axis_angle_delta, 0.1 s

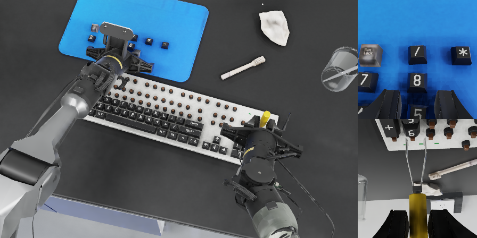R 475 -141 116, 79 -6 -60, 8 100 0, 13. L 634 203 19, 72 -4 -69, -8 -100 -2, 24. Camera 114 -38 990, 36 8 -93, 21 -98 0

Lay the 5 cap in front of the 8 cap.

right position: 0.0 0.0 0.0; rotation: 0.72 -0.57 0.40 0.1; gripper: 0.0
left position: 0.9 -0.1 2.9; rotation: 0.26 -0.89 -0.39 5.1; gripper: 2.3
